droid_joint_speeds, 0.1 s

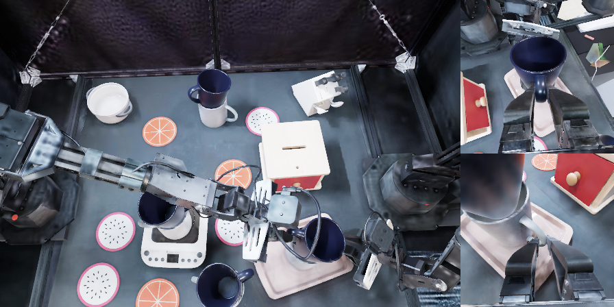R joints 76 8 57 -59 69 156, -120 -260 54, 47 71 -53, 83 -56 -2, 9. L joints -11 25 -4 -3 17 4, -132 -150 165, -18 -77 -61, -97 23 -1, 10. Camera -285 -27 839, 45 0 -89, -3 -100 -2

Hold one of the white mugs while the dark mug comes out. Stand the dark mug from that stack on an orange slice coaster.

[0.00, 0.00, 0.00, 0.00, 0.00, 0.00, 1.00, 0.00, -0.02, -0.08, 0.00, 0.09, 0.00, 1.00]
